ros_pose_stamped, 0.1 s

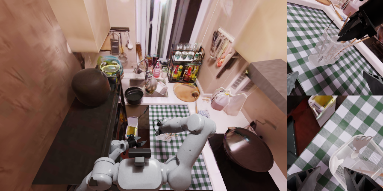R 366 -178 187, 23 9 -97, 58 -81 6, 29. L 280 -17 216, 42 -81 -40, -60 -58 55, 83. Camera -101 -3 1234, 66 -2 -75, 0 -100 2
right_pose: {position: {x: 0.3662, y: -0.1781, z: 0.1867}, orientation: {x: -0.943, y: -0.307, z: -0.123, w: 0.010}}
right_gripper: {position: 0.0289}
left_pose: {position: {x: 0.2801, y: -0.0174, z: 0.2162}, orientation: {x: 0.816, y: -0.187, z: 0.353, w: 0.418}}
left_gripper: {position: 0.0826}

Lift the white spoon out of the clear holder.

right_pose: {position: {x: 0.3686, y: -0.1778, z: 0.1839}, orientation: {x: -0.944, y: -0.304, z: -0.127, w: 0.009}}
right_gripper: {position: 0.0284}
left_pose: {position: {x: 0.2801, y: -0.0176, z: 0.2163}, orientation: {x: 0.816, y: -0.187, z: 0.353, w: 0.418}}
